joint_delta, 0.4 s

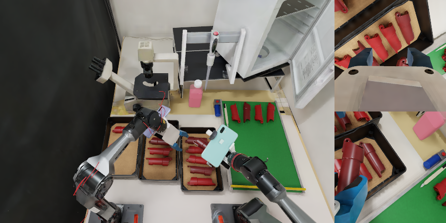R joints 32 49 -39 -5 43 114, 246 -159 144, 60 28 -75, 72 -61 34, 32. L joints -32 95 -84 -17 64 49, 281 -26 158, 16 -43 -89, 82 -44 36, 51. Camera -117 25 1007, 56 2 -83, 1 -100 -2

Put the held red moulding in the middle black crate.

R549524473487513488494 L496500492497498500501
